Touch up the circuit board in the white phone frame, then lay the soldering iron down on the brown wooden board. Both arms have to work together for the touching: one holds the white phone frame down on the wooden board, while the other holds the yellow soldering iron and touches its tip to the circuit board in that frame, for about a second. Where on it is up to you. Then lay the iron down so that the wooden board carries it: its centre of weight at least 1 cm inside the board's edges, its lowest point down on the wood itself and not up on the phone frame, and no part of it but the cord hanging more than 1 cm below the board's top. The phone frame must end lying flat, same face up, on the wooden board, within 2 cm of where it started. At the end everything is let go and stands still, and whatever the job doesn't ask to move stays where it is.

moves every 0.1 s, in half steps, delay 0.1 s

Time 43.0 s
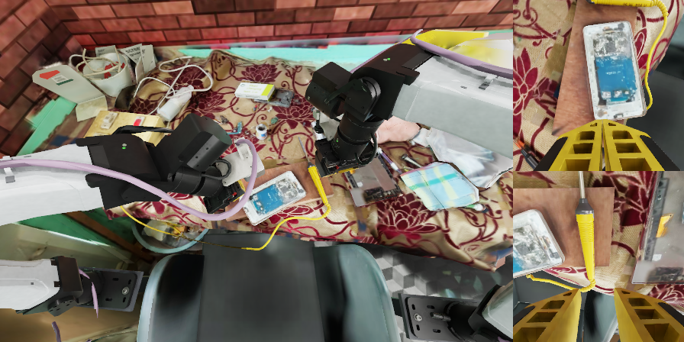C563 R540609302502600496597499524029 L489609293549585521539500408000

R500504500
R500504500
R500504500
R500504500
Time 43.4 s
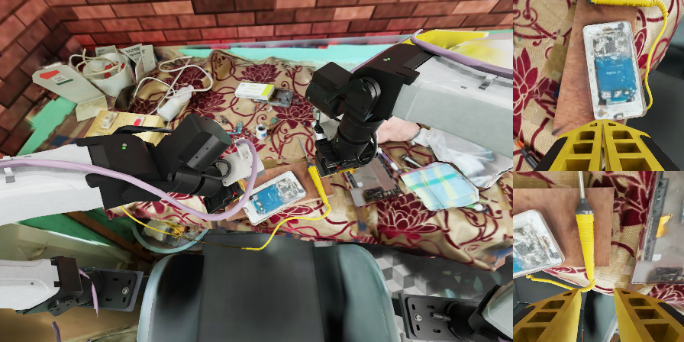C563 R540609302502600496597499524029 L489609293549585521539500408000

R500504500
R500504500
R500504500
R500504500
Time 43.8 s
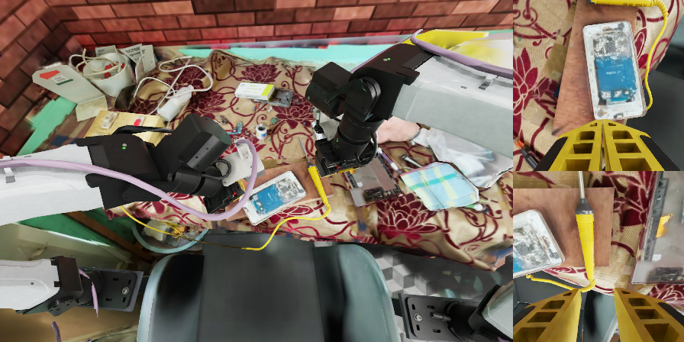C563 R540609302502600496597499524029 L489609293549585521539500408000

R500504500
hold
R500504500
done
